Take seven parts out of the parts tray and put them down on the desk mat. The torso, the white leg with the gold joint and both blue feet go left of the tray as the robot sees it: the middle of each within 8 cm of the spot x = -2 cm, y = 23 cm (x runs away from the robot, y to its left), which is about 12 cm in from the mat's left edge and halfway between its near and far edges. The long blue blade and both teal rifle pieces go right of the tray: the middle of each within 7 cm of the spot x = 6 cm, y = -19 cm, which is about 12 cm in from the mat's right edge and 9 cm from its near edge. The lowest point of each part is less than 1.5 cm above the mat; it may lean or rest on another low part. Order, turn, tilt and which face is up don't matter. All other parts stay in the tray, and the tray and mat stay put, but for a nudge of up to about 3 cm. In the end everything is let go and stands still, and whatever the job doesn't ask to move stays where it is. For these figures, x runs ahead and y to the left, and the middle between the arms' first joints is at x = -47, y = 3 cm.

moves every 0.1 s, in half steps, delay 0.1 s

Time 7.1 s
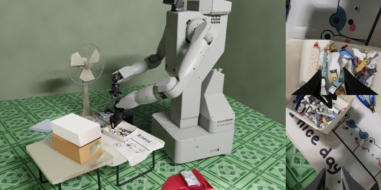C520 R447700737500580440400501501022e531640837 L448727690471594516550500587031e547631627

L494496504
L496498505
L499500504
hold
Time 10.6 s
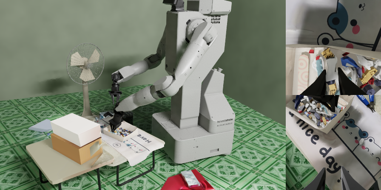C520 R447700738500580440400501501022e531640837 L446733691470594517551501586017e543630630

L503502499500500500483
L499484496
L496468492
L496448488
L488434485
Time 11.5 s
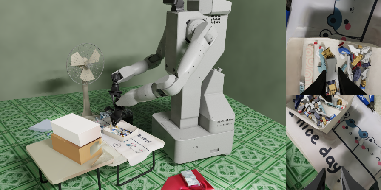C520 R447700738500580440400501501022e531640837 L449721690472594518551499586017e545627623

L485488495
L485488495
L485488495
L485490495
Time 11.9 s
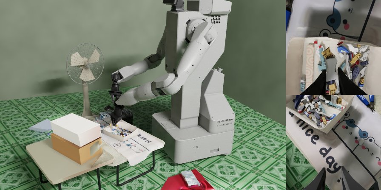C520 R447700738500580440400501501022e531640837 L449720690472594518552499586017e544625622

L489492496
L494494498
L496496499
L497498497
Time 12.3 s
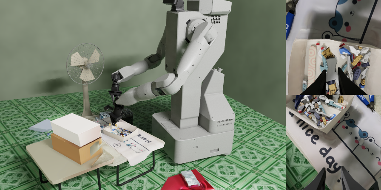C520 R447700738500580440400501501022e531640837 L448719690471594517551500586017e544625622

hold
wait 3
L513500492500498500508
L527500484
R500504489504496501500 L547500470
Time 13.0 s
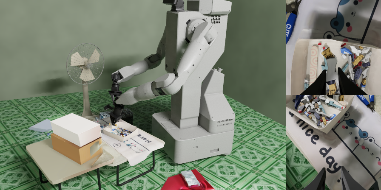C520 R447700738500580440400501501022e530640837 L448718689470594517551501586018e545624620

R502508477509490503500 L566508458499496497500
R499506472511490504500 L569510457e545486450
R495506456513490505500 L570510459e545484452
R496512439518488504500 L564502459501498498500
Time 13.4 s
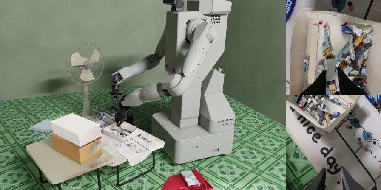C520 R448702735502584446400499494022e527640835 L459719682471594516549501587018e553623612

R502512424516486504500 L552494461
R500508417515486505500 L558500457500494500500
R496510422517486506500 L568506458
R493510430517488506500 L570508465
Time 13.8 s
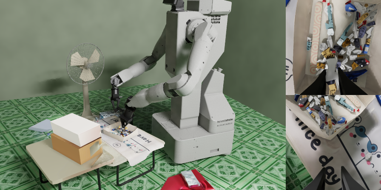C520 R449707723505591458401497483022e519641825 L468717674469594516547501588018e562620604

R495508424515486505500 L571508462501496498500
R499510421517486506500 L567504460
R500510423517486506500 L565504462
R499508419515486505500 L563510461499496497500
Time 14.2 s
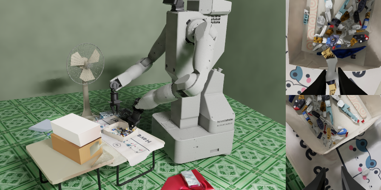C520 R450711709505596473404497471022e509642811 L482718667469594516545500589018e573617597

R497510420517486506500 L563514461
R497510425517486506500 L565518466
R501512420516486504500 L552532474501498498500
R501518420518486504500 L535542481e532518505
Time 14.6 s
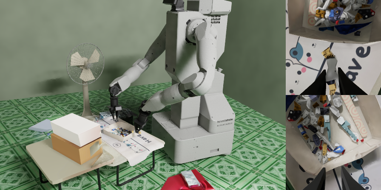C520 R451714698504599485408498462022e503642797 L491720661469594515544500590018e581615594

R501520426517486506500 L522542491e525524513
R502524441513488505500 L519538500
R501528460511490504500 L517532506
R502528477509492503500 L504520508
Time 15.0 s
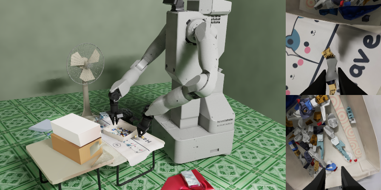C520 R451719686501600496411499454022e500640782 L496727657469594514543500590018e585617594

R504524495506496500500 L501510509
R505520504 L502504507
R504518508e515512499 L502504507
R506516506e516512502 L502504507
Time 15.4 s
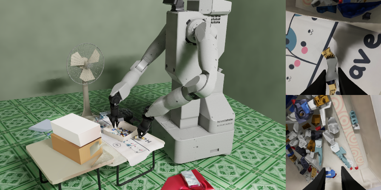C520 R451724685500600500413500451022e500640778 L496728658469594515543500590018e585618595

R513520507 L504504508e508510507
R517522506 L502504505e508510507
R511520506 L506506506
R507514505 L507504505
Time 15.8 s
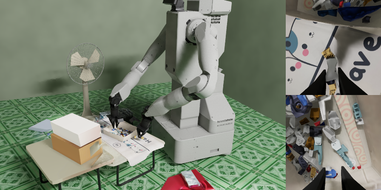C520 R451727688500600501413500451022e502642778 L495728658469594515543500590018e586619595

R508508501
R507506498
R505504498 L496498499
R505502498
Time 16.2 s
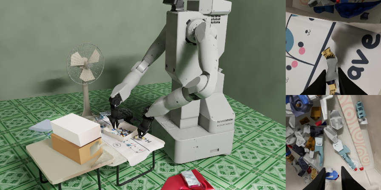C520 R451727688500600501413500451022e502642778 L496729659470594515543500590018e586619595

R507504498
R508504496
R505502498
hold
hold
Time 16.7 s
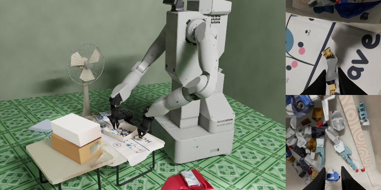C520 R452728688500600501413501451022e502642778 L496729659470594515543499590018e586619596

hold
R503506497500490500509 L500502500
R505514498500480500509 L500504500
R505520504500478500505 L500508500
R502518507499478502500 L502512501
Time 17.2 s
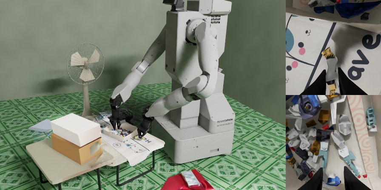C520 R454730688501600500417501444030e502642778 L496729658470594515543500590018e586619596

R497514508499488502500 L502514501
R497510509 L501514503
R503506510 L499514502
R505500510 L501516503
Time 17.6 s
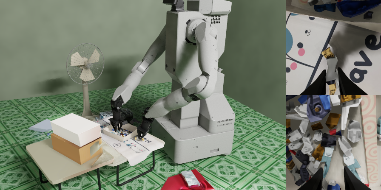C520 R455732688501600500422500438030e503642779 L495731658470594515543500590018e585620596

R509500512 L502514501
R506500513 L502514501
R501506509 L500508500
R496512505 L500506500
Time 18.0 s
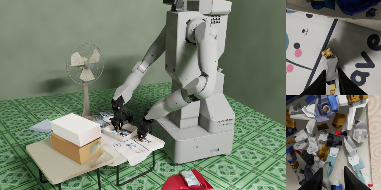C520 R456732689501600499422500437030e503643780 L496734658470594515543500590018e585621597

R495516502
R497514503
R499508502
R499506502
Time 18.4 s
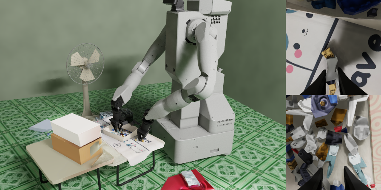C520 R455734690502600500421501438030e503643780 L495734658470594515543500590018e585621597

R499506502
R499506502
R499506502
R499506502
R499506502
R499506502
R499504502
R499504502
R499504502
R499504502
R499506502
R499500504
R496494505
R495496507
R497496508
R497502508
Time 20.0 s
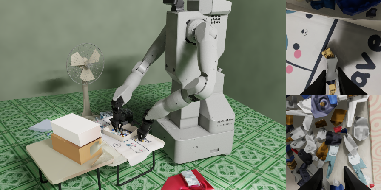C520 R455733690501600500422500438030e503643780 L495734658469594515543500590018e585621598

R497508508
R498508506
R499506504
R498504506
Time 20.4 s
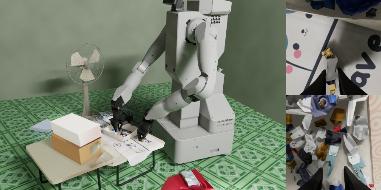C520 R455734690501600499422500438030e503643780 L495734658469594515543500590018e585621598

R498504506
R498504506
R498504506
R498504506
R499504504
R499504504
R499504504
R498504506
R498504506
R499504504
R499502504
R498492506
R497480508
R499484510
R494488511
R496498505
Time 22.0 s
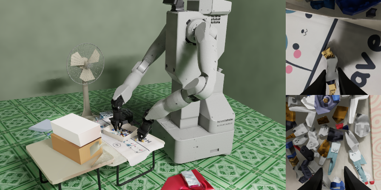C520 R455733691500600499422500437030e503643782 L495734658469594515543500590018e585621598

R499502497
R502506494
R502510494
R503508492
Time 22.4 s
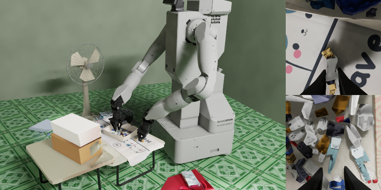C520 R453734693500600500421500438030e503643782 L495734658469594515543500590018e585621598

R505500491
R505496493
R502494494
R502494494
R502494494
R502494494
R501496496
hold
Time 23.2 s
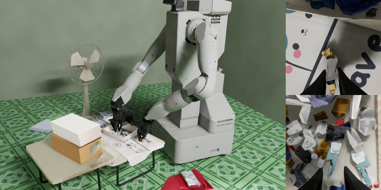C520 R454735692500600500421500438030e503643780 L495734658469594515543500590018e585621598

hold
hold
R501498496500500500495 L500500500500498500514
R503498492500500500495 L500500500500498500509
R503498492500500500495 L502488501500500500505
